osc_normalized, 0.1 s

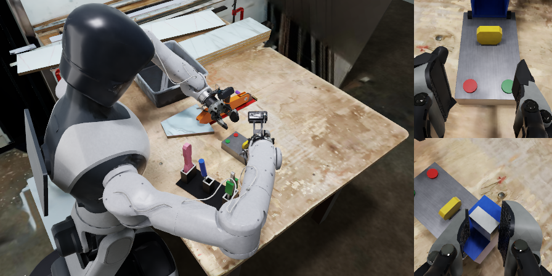R 553 -102 156, 53 69 -48, 82 -56 10, 27. L 521 48 117, 24 -90 -35, -97 -26 0, 55. Camera -51 -719 1037, 35 59 -73, 86 -51 0

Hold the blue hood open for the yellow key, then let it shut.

[0.000, 0.000, 0.000, 0.000, 0.000, 0.000, 0.67, -0.003, 0.090, 0.055, 0.005, 0.001, 0.016, 0.07]
